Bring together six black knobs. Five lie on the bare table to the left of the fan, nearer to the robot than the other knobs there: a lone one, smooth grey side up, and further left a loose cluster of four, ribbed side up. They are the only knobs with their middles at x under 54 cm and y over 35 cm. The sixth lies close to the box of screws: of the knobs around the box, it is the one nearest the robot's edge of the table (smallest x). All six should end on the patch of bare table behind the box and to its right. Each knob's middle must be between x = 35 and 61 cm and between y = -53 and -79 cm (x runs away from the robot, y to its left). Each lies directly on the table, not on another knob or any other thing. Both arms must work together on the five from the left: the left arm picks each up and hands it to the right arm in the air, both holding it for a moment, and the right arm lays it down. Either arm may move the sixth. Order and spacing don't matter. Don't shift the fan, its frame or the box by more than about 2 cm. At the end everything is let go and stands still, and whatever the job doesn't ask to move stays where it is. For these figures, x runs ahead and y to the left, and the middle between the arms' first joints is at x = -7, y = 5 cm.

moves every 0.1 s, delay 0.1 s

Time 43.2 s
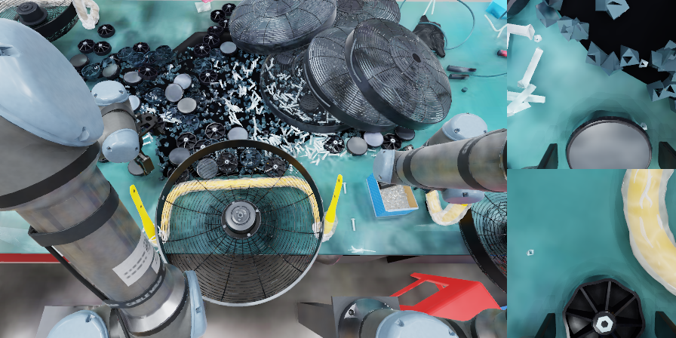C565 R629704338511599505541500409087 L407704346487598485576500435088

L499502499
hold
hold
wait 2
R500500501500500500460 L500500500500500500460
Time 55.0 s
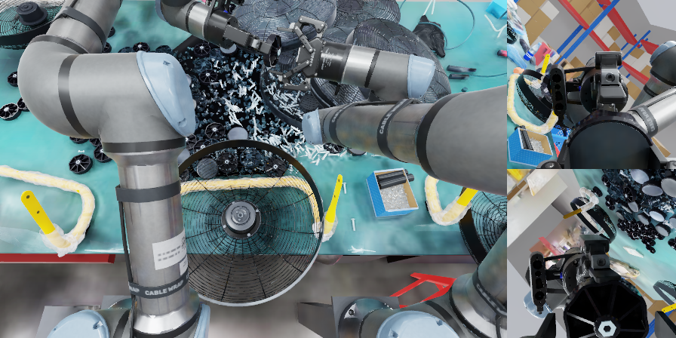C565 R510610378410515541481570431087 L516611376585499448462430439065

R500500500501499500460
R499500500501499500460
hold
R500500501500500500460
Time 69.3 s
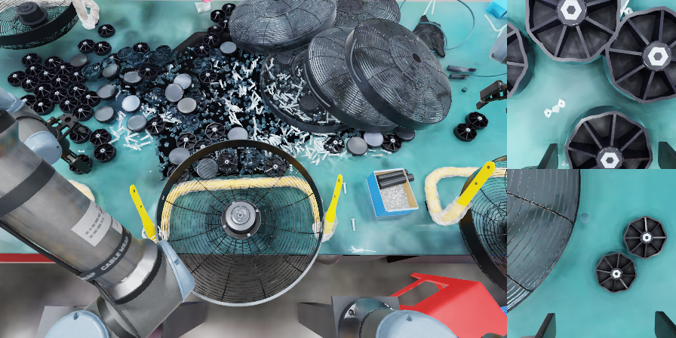C565 R685669380499600507599503483087 L356706348500600500582500443087

L500498502
L500498502
L500499501
hold
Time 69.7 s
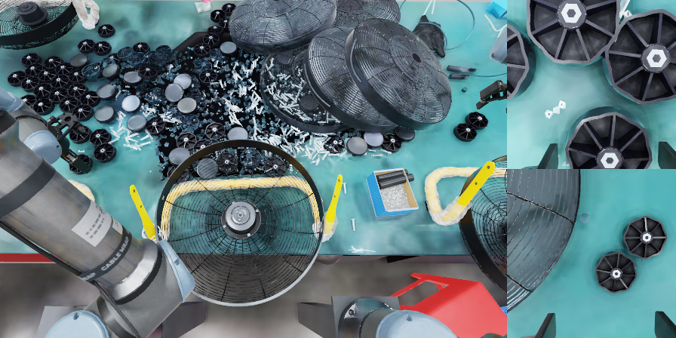C565 R685669380499600507599503483087 L356705348500600500582500443087

hold
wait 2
L500500500500500500460
L500501500500500500460
L500501500500500500460
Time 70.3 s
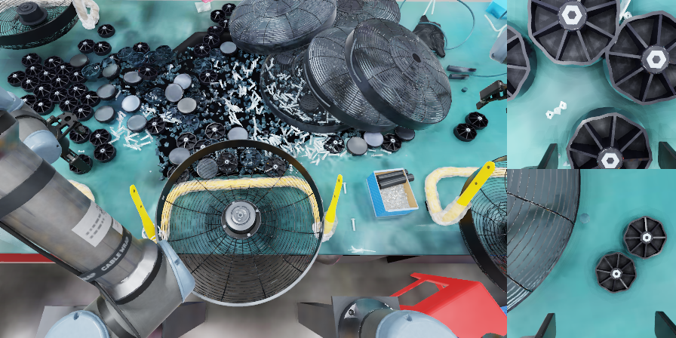C565 R685669380499600507599503483087 L356705348500600500582500443087

hold
L500501500500500500460
L500501500500500499460
L500501500500500499460
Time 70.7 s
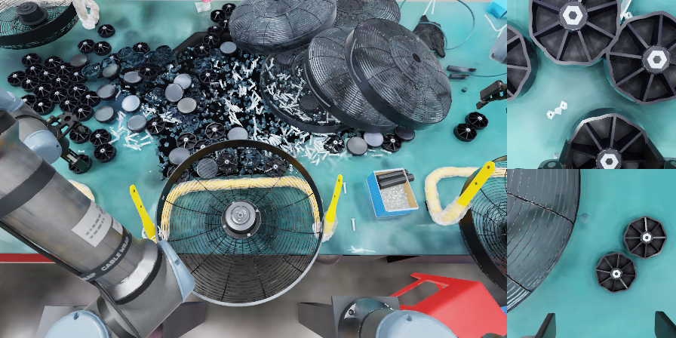C565 R685669380499600507599503483087 L356705349500600500582500443063

L500501500500500499460
hold
hold
R494496498 L500490499
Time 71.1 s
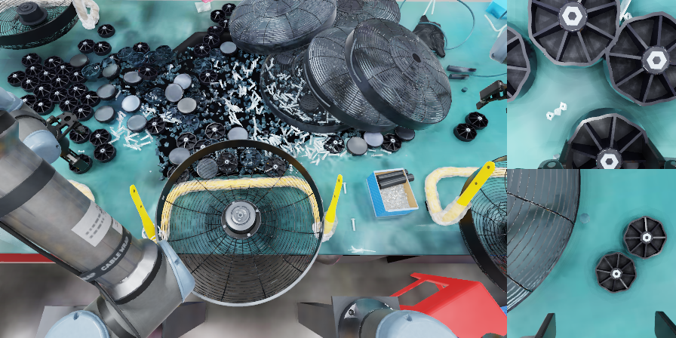C565 R685669380499600507599503483087 L356705349501600500582500443063

R487493497501501500500 L500480499
R471485494502503501500 L502457500
R458478492504504501500 L504437502500501500490
R440469490508509503500 L513416506499505496490
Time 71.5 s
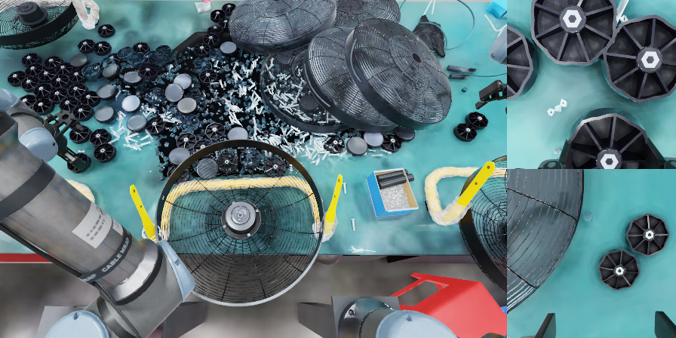C565 R681667379498600508598503482087 L357699348501600500582499443063

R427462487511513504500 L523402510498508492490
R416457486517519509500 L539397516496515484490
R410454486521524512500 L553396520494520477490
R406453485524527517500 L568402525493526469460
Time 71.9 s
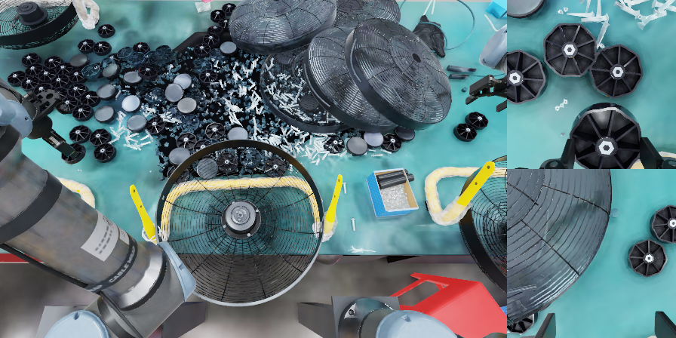C565 R664657376496598519595510471087 L363677351510599497576491436055

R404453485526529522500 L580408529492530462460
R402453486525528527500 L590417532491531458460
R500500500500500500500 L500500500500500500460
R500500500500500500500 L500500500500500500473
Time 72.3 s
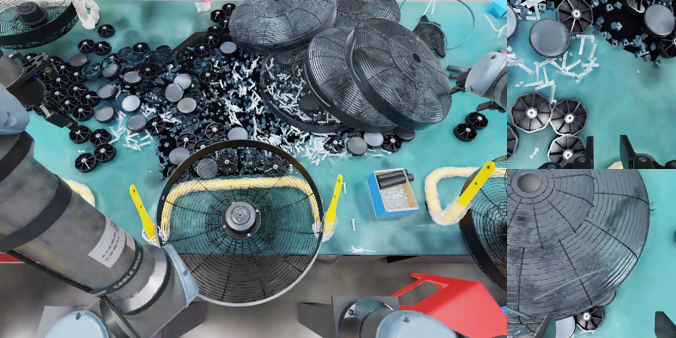C565 R642647373486591540583533454087 L381657359537592485553466422018

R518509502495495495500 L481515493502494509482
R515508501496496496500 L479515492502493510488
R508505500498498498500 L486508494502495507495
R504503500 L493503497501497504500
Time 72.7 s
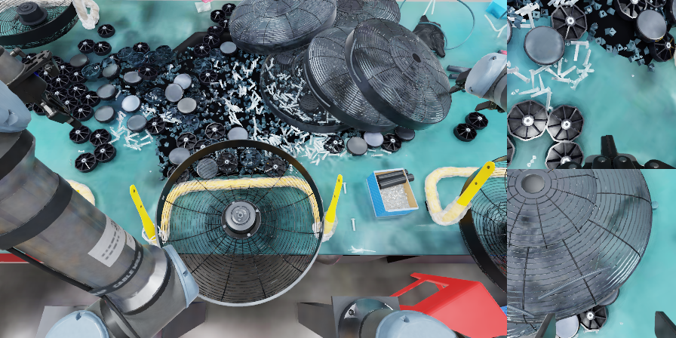C565 R646648373488592536586528457087 L377660357532594488558471424000

R502502500 L497501498
R501502501 L498500499
hold
hold
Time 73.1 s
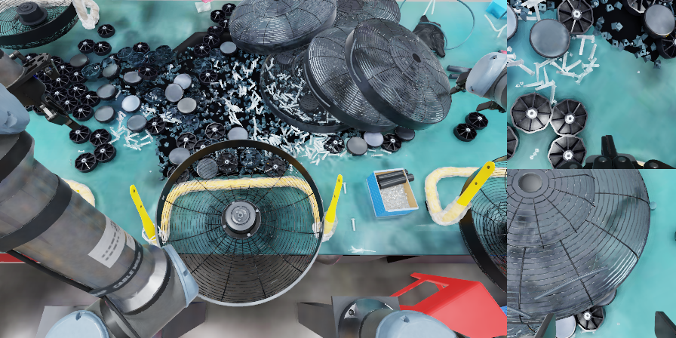C565 R647649373488593536586527457087 L376661357530595489560472425000

hold
hold
hold
hold
L497506498500500501540
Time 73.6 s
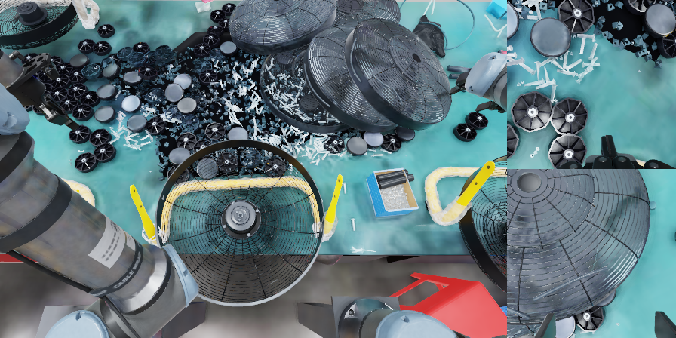C565 R647649374488593536586527457087 L376661357530595489560472425000

L492511497500500502540
L482527494500499511540
L473542490501498519540
L466558488502495529540
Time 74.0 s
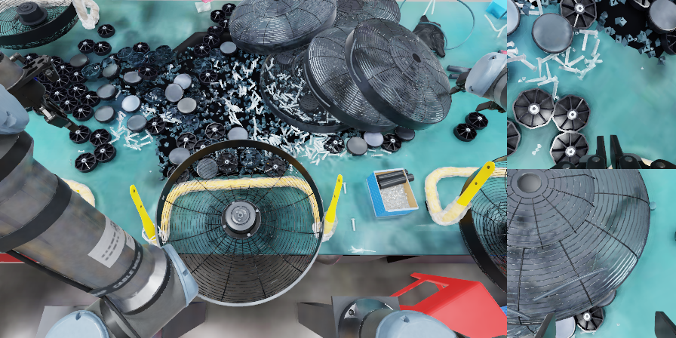C565 R647649374488593536586527457087 L373664356526596489561475425023

L463568486503493535540
L468568488503494530540
L475565489503495523540
L483552491502496515540
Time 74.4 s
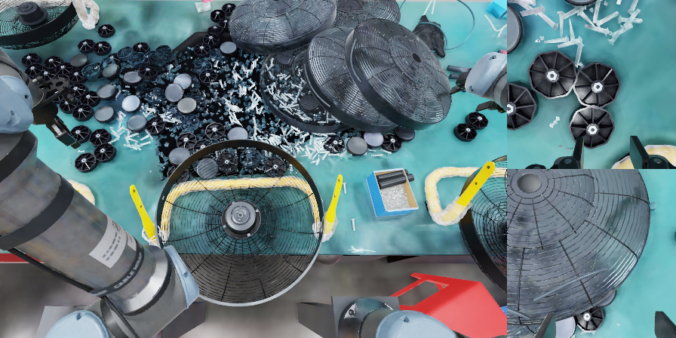C565 R647649374488593536586527457087 L364680353500600492569494428056

L490542494501498508532
L495528496500499504517
L498518497500499502508
L499510498500500501505
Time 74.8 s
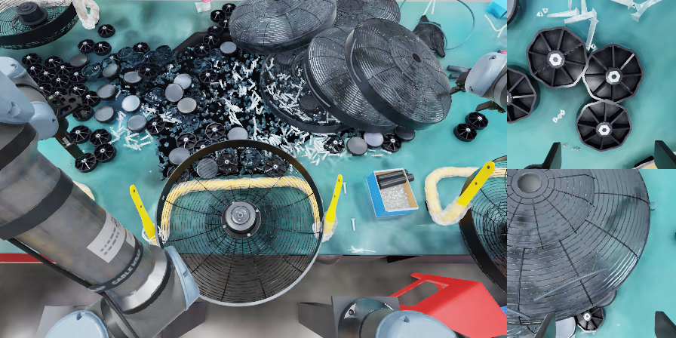C565 R647649374488593536586527457087 L362689352494600492570499429086

L500506499
L500503499
L500502499
L500502500
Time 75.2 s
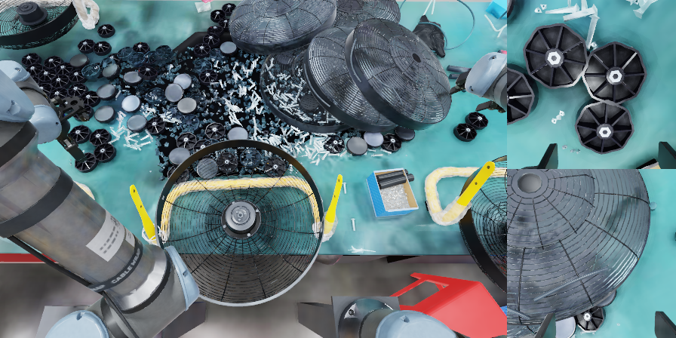C565 R647649374488593536586528457087 L362690351493599493570500429088

hold
hold
hold
L500507499
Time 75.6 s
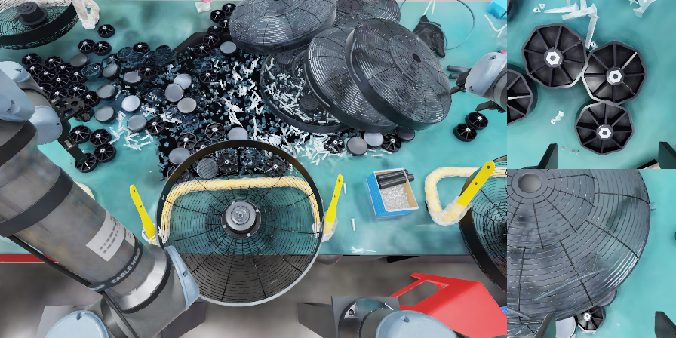C565 R647649374488593536586528457087 L362691351493599492570499429088

L499514498
L497527497500499500500
L496539495
L496540495
L497539496
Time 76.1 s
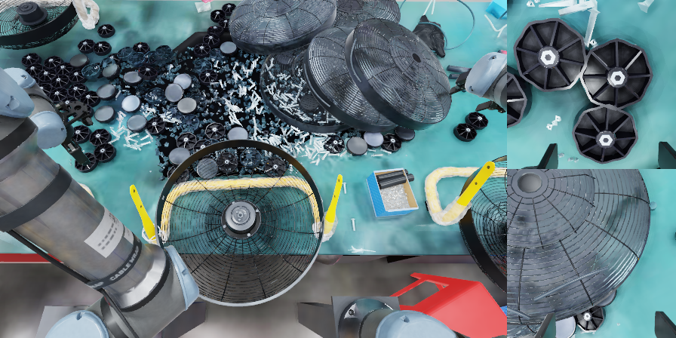C565 R647649374488593536586528457087 L361698351493599492571499429088

L497531497
L498525498
L499516498
L499510499
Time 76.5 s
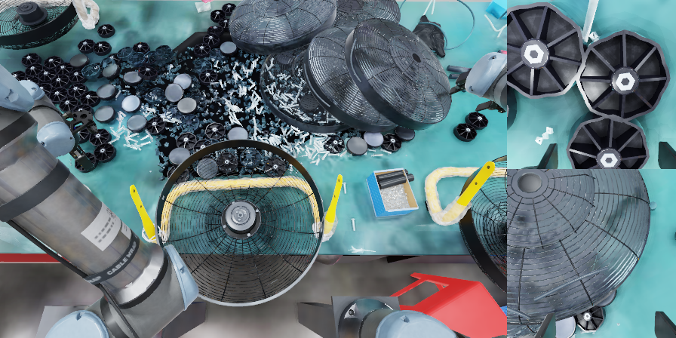C565 R647649374488593536586528457087 L361705350493599492571499429088

L499505499
L499502499
hold
hold
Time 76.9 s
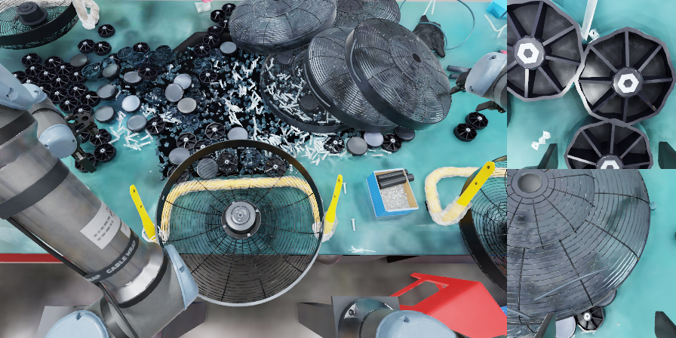C565 R647649374488593536586528457087 L361706350493599492571499429088

hold
L500500500500500500460
L500500500500500500460
L500500500500500500460
hold
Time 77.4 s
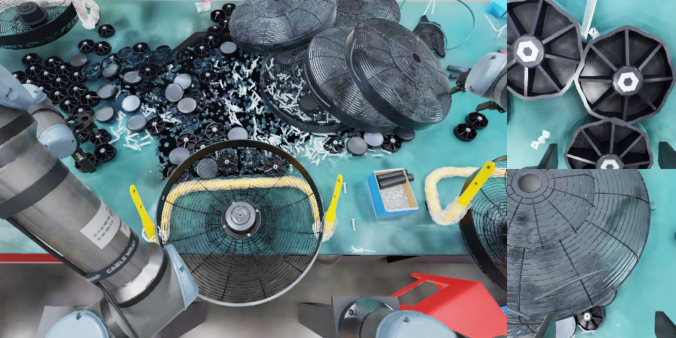C565 R647649374488593536586528457087 L361706350493599492571499429079

L500500500500500500460
L500500500500500500460
L500500500500500500460
L500500500500500500460
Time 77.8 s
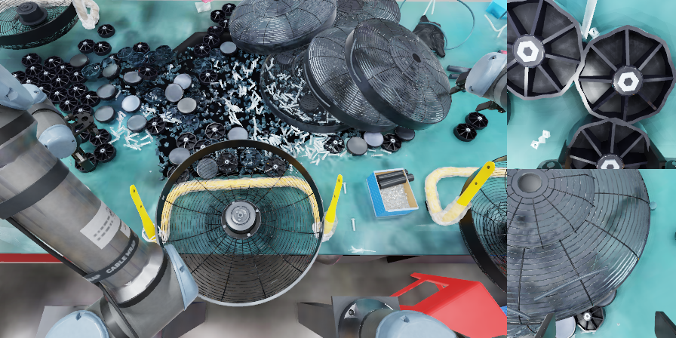C565 R647649374488593536586528457087 L361706350493599492571499429064

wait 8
L500496500
L500493500
L500493500
L500493501
L500495501
L500497501
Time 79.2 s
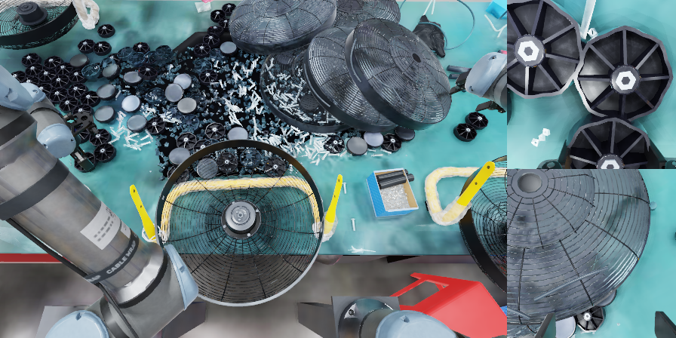C565 R647649374488593536586528457087 L361705350493599492571499429064

L500497501
L500498501
L500498501
hold
hold
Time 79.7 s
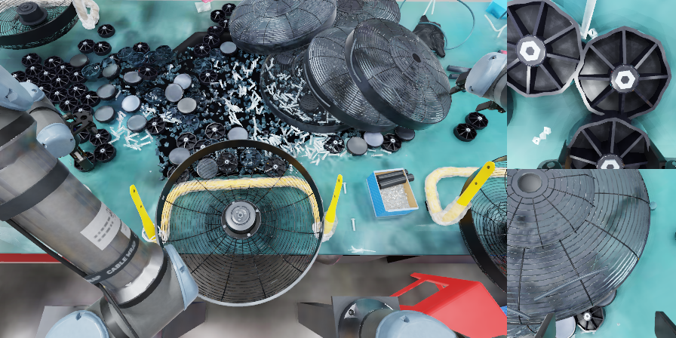C565 R647649374488593536586528457087 L361705350493599492571499429064

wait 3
R496497499 L500493501
R492495498 L501486501
R483491496501501500500 L502475502
R475487494501501501500 L503467503
R464481492503503503500 L507455504
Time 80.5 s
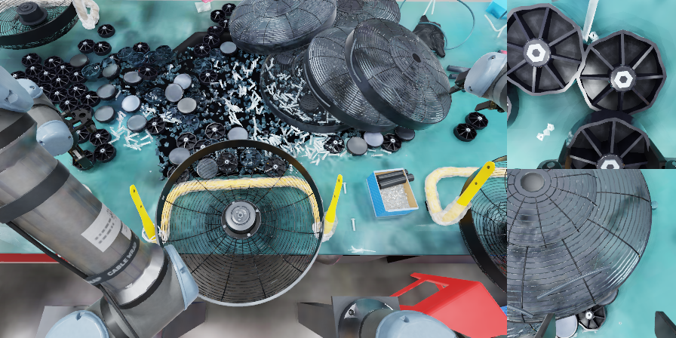C565 R644648373488592536586528457087 L361701350493599492571499429064

R456476491505505505500 L510446506
R445472490508509510500 L519432509499501498490
R438468489511511514500 L527421513499503496490
R432466489513514519500 L541413518497508490490
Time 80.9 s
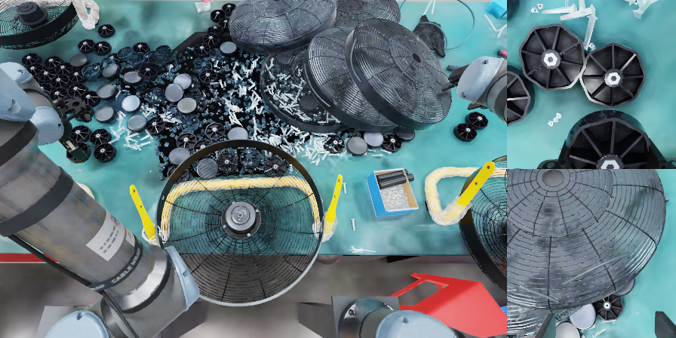C565 R634642371486590541582534454087 L364687352494599492571499429064

R429465489514515523500 L553409522495512484490
R426465489514515527500 L566412526492518475490
R425465489513515530500 L576415529490523467490
R424465490512513532500 L585422531489526461490
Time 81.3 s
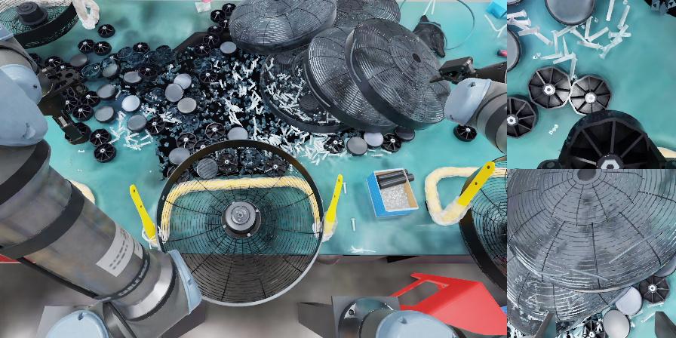C565 R617634368475581554567555449087 L377666358508599487561485422064

R424466490511511533500 L592427533488527457490
R423466491508509535500 L597435534488525454490
R423467492507507536500 L601440535487524453490
R422468493504504536500 L604445534487520453490
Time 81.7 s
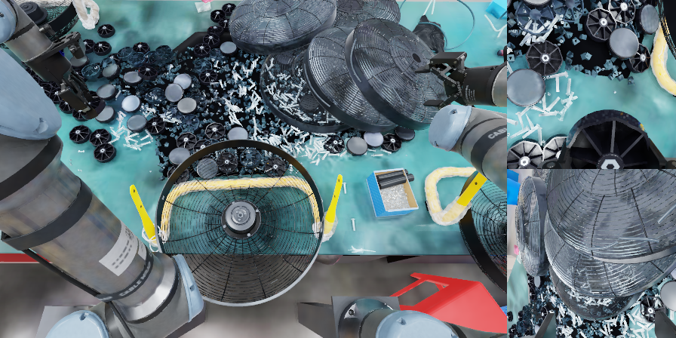C565 R598626366460566563543575449087 L399649367538589473532460414064

R421469493502502537500 L606448534486518454490
R421471495500499537500 L607452532486514455490
R420474496498497537500 L608455531485512457490
R420476497495495537500 L610458528485508459490
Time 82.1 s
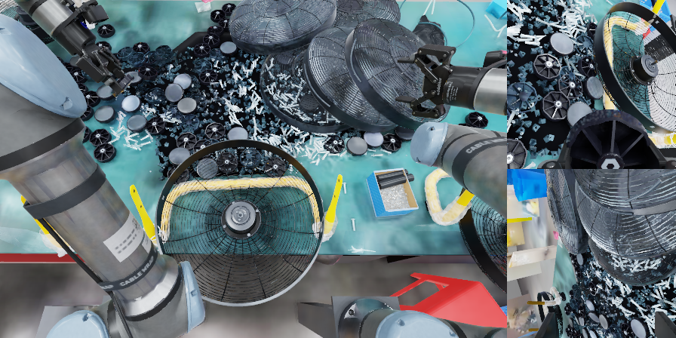C565 R580618365443550565518585450087 L424636375563565457501444417064

R420477499494493536500 L611460526484505461490
R419480501491490535500 L613462522483502463490
R419482502490488534500 L614464518483499465490
R420484506489487532500 L614466513482497469490
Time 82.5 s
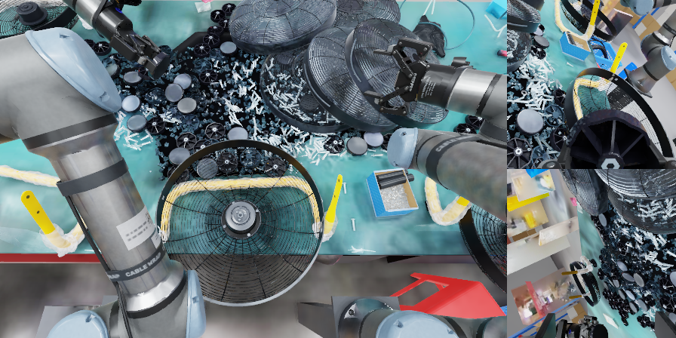C565 R560612365426533559495584446087 L451626381577535447478438425064

R420487508488486529500 L615468509481495471490
R425490510488487524500 L615471502481493476490
R429494512489488519500 L615473497482492480490
R437497513492490514500 L610476490485492485490
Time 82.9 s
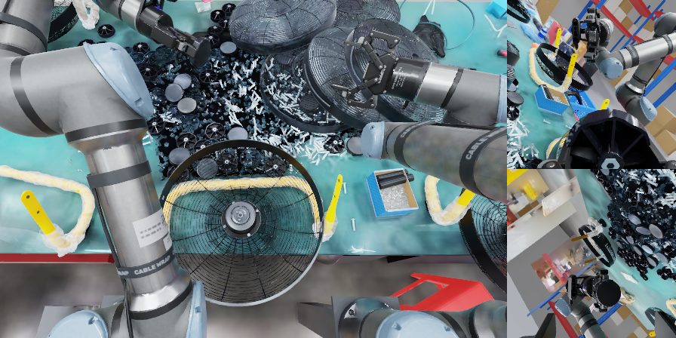C565 R542609367414520547483576437087 L479618383585508447465434434064

R443499513494492510500 L606479485487493489490
R452501513496495507500 L592484482490495493490
R459502512497496505500 L581485479494496496490
R468503511498498503500 L563489481496497498490
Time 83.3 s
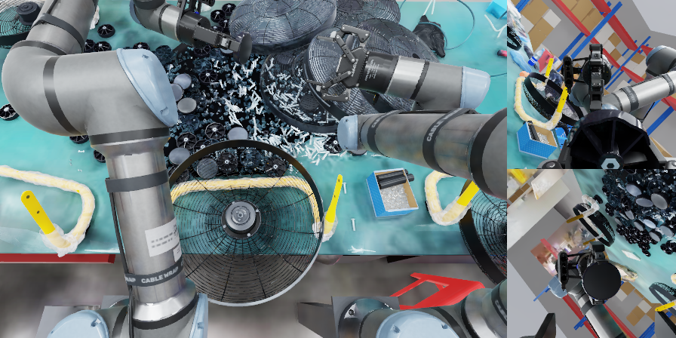C565 R529609370410515541481571432087 L503613380587495452463430439064

R475503509 L550492483
R484502507 L533495488
R490502504 L520497492
R494501503 L511499496
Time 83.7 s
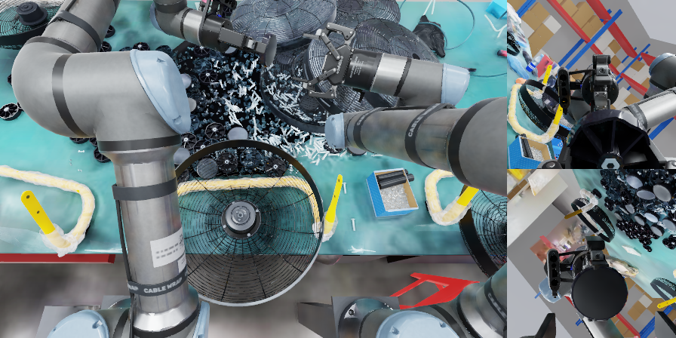C565 R523609372410514540480570431087 L515611376588494453463430439064

R497501501 L505500498
R498501501 L502500499
hold
hold
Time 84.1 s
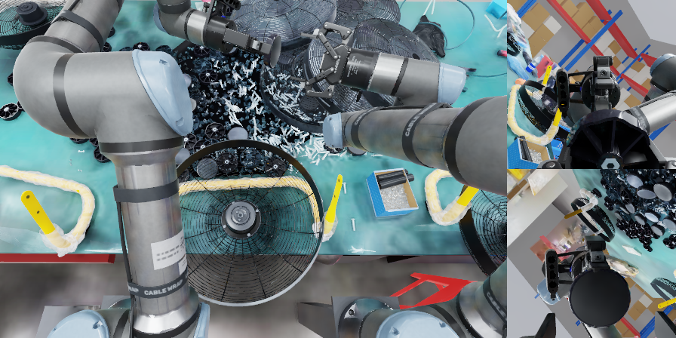C565 R522610373409514540480570431087 L516611376588494454463430439064

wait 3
R494500503
R488500506
R478502511
R469503515
R467504515
R468504514
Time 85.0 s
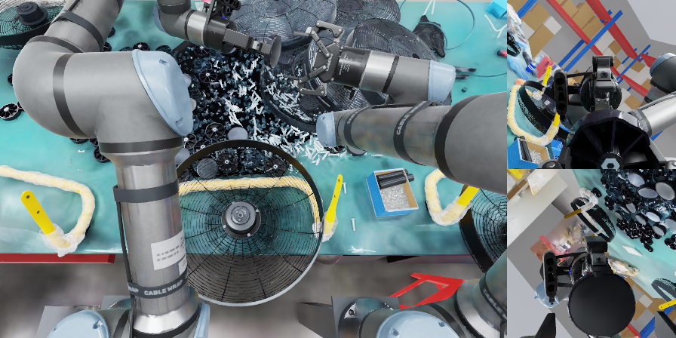C565 R517610375409514540480570431087 L516611376588494454463430439064

R474503511
R479502509
R487502506
R492501504
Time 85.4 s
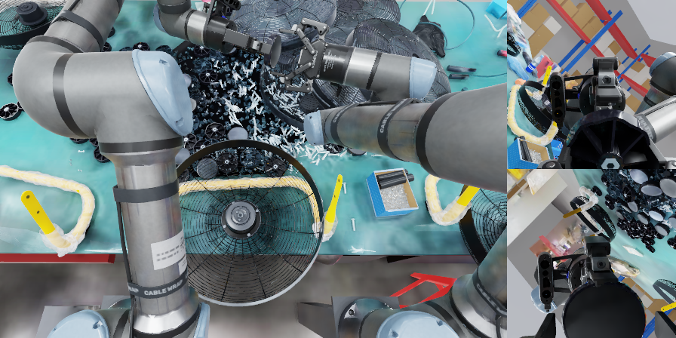C565 R510611378409514540480570431087 L516611376588494454463430439064

R496501502
R498500501
hold
hold
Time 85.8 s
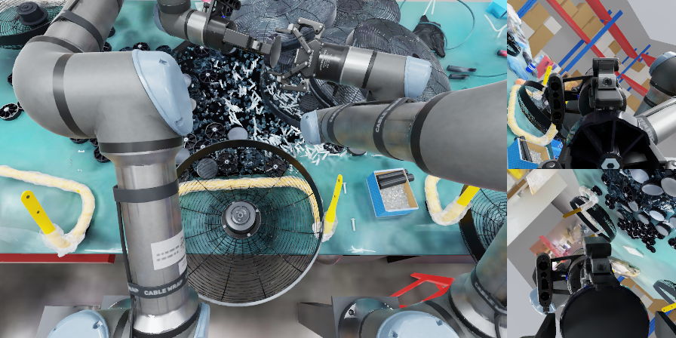C565 R509611378409514540480570431087 L516611376588494453463430439064

R500500500500500500460
R500500500500500500460
R499500500500500500460
hold
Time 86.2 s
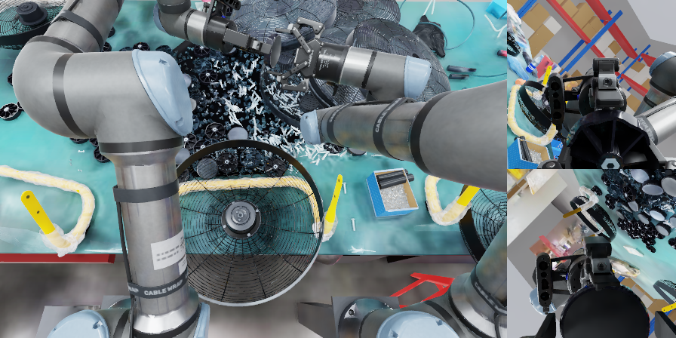C565 R509611378409514540480570431073 L516611376588494453463430439064

R499500500500500500460
R499500500500500500460
R499500500500500500460
R499500500500500500460
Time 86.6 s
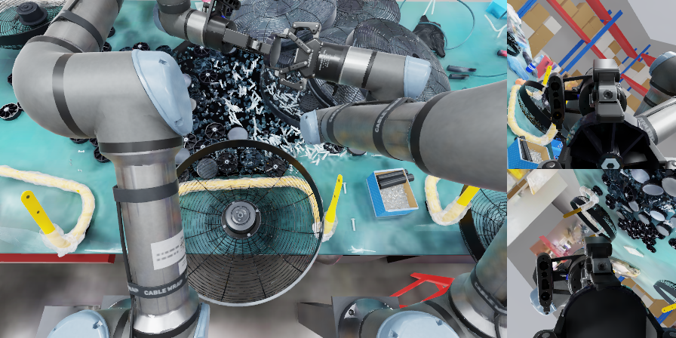C565 R509611379410514540480570431066 L516611376588494453463430439064

R500500500 L500500500500500500524
L500500500500500500524
R509499496 L494501503500500500524
R518498492 L488502505500500500524
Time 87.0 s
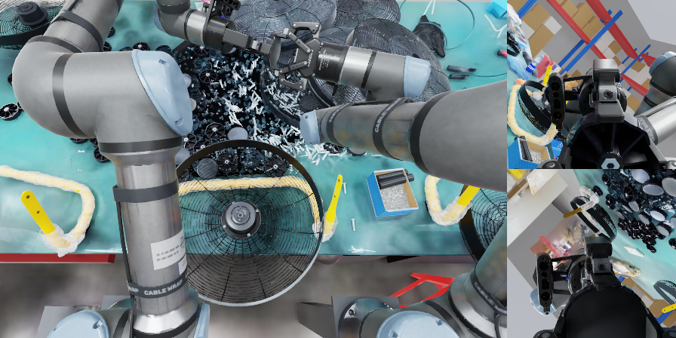C565 R509611379410514540480570431066 L516611376588494453463430439064

R539495484 L474505510500500500524
R557493476501500499490 L462508513500500500508
R578492471503502496490 L445512515500501501500
R594492468505504494490 L431515516500502502500
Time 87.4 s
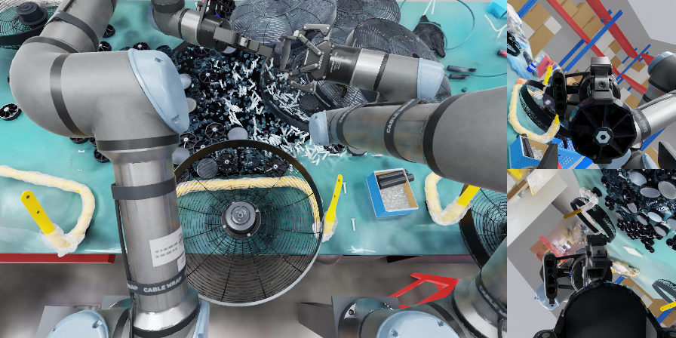C565 R519610375410515540481570431066 L509612378588494453463430439087

R605495469508507488490 L419519514500503506500
R613498470511510483490 L411522512500504509500
R617502474514513476490 L407525507500505515500
R619505477516515469490 L405527504500506520500
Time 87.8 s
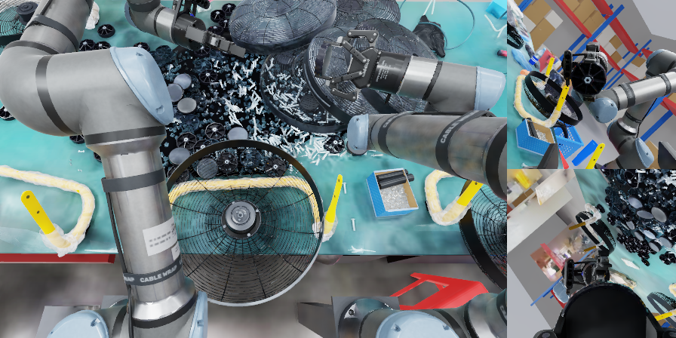C565 R545609369414521547484577438066 L490616381587499451465428440087

R620509481516514463490 L404529500500505525500
R621512484516513458490 L404530497501504530500
R622515486513510455490 L404530493501501534500
R622518488511507453490 L404533491501499537500
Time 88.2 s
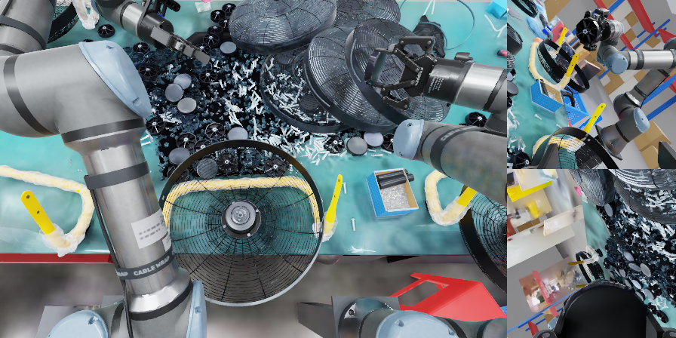C565 R574611366430537561503587451066 L467623381583517447478422441087

R622520490507504452490 L405534489501495540500
R622520493504501451490 L405536487501491542500
R622522495500497451490 L407537486501487544500
R622524496497494452490 L408538485501484545500
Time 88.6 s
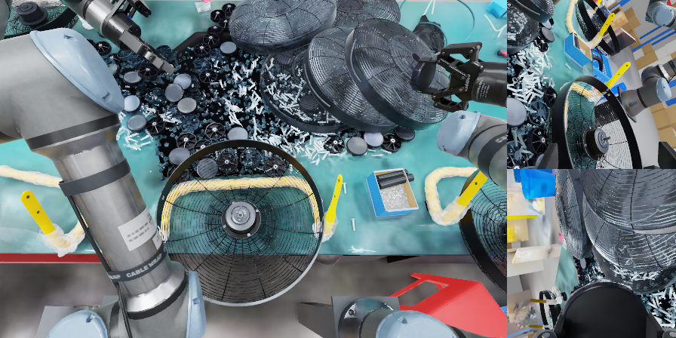C565 R603617365452557566536582456066 L444632378575544451508420441087

R621526497493490453490 L411539484501480544500
R621528498489487455490 L414539483501477544500
R619533499485483457490 L418540483502474543500
R618536500483480460490 L421540482503472542500
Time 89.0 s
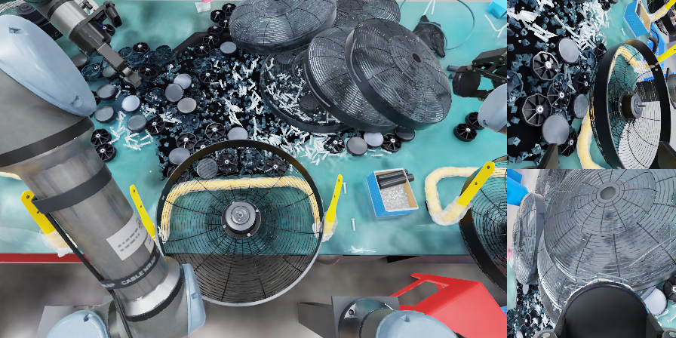C565 R632623365473576560568559456066 L423641374561570462545430445087

R617541500480476463490 L425540482503469540500
R615544500477474466490 L428541482504468539500
R612550501475471470490 L431542482505466538500
R610554501473469474490 L434543482506464537500
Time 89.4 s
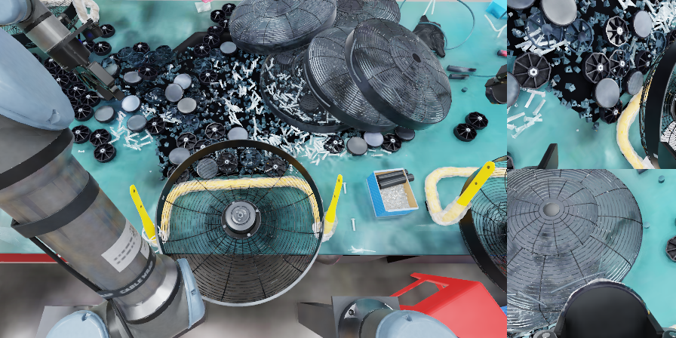C565 R660633366489590542589527465066 L405651370542588477578452459087

R605561501472467479490 L436547482507463535500
R601567502471466483490 L437550481508462534500
R593577502474469488490 L439556481508464530500
R587584502476471492490 L441561481508467527500
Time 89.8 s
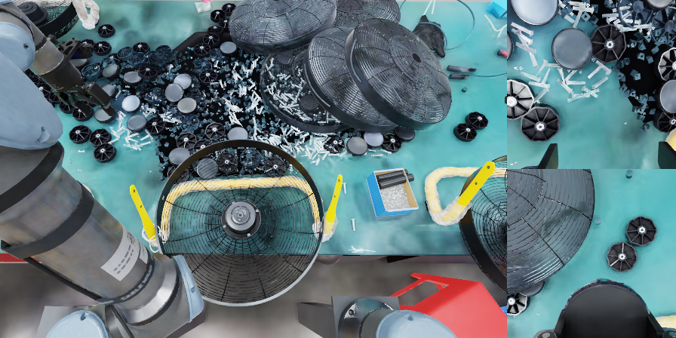C565 R685648368498598519599504487066 L390663365519598491597480485087

R573590501481477496490 L449563483507474520500
R561594501485482498490 L457564485505480515500
R544588500490488499490 L469560487503487510500
R531582500494493500490 L478556490502493506500
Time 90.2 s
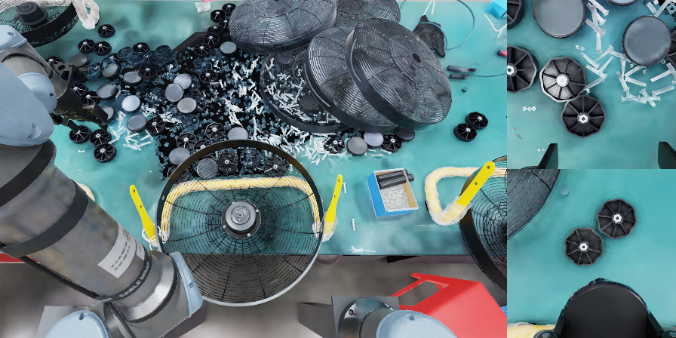C565 R702670369500600503600500505066 L378678362503600499600497505087

R520567499497496500490 L487546493501496503500
R512555499 L492538495
R507537499 L496526497
R504523499 L498517498
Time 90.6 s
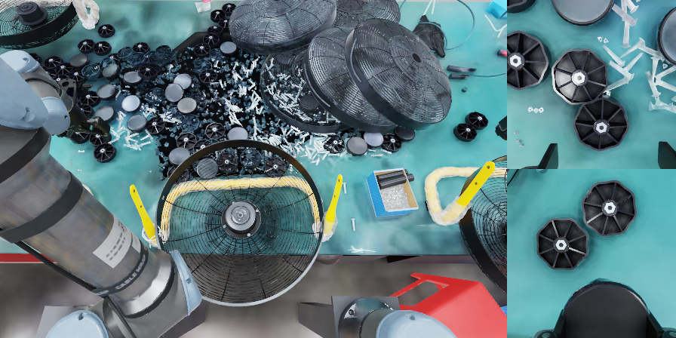C565 R706685369500600501600500509066 L374688360500600500600500508087

R502513498 L499510498
R501507498 L500505498
R501504498 L500503499
R501502498
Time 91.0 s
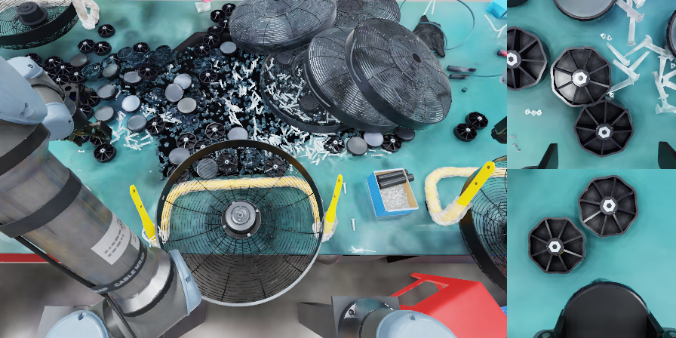C565 R707688369500600501600500509066 L374691360500600500600500509087

R500501499
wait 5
L500498501
L500498501
hold
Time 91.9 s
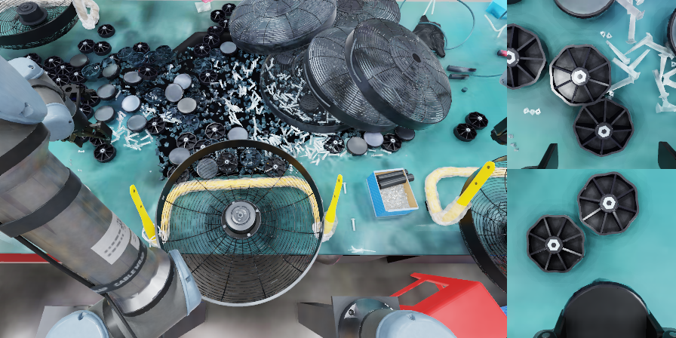C565 R707689369500600500600500509066 L374691360501600500600500509087

hold
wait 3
R500506499 L500508499
R500514497 L499515499
R500527496 L499528499
